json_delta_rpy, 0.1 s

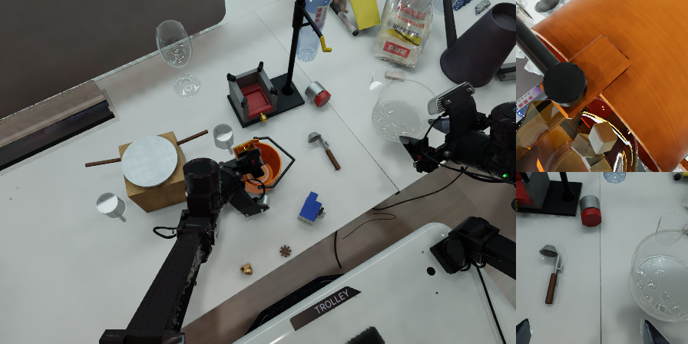R 235 -296 209, 77 3 -64, 4 -100 0, 63. L 392 -3 104, 47 -74 -48, 31 65 -70, 55. Camera 117 126 771, 32 -18 -93, -48 -87 1

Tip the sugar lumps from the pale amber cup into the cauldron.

{"right": {"grip": 0.72}, "left": {"position": {"x": -1.9, "y": -0.9, "z": -0.9}, "rotation": {"roll": 1.9, "pitch": -2.5, "yaw": -1.9}, "grip": 0.49}}
